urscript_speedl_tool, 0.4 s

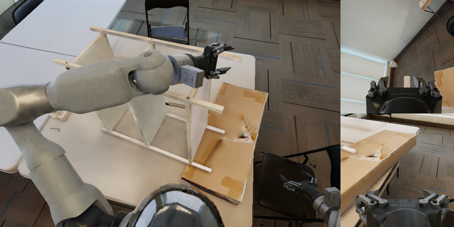R 566 955 299, -10 59 80, 99 -3 14, 102. L 195 452 503, 80 30 52, -5 89 -45, 60. Camera 1104, 1 84 55, 100 -1 0

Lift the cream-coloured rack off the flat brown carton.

speedl(in_tool([0.000, 0.000, 0.000, 0.00, 0.00, 0.00]), a=5) # right
rq_move(0) # right
speedl(in_tool([-0.015, 0.024, 0.064, 0.05, -0.01, 0.10]), a=5) # left
rq_move(106) # left
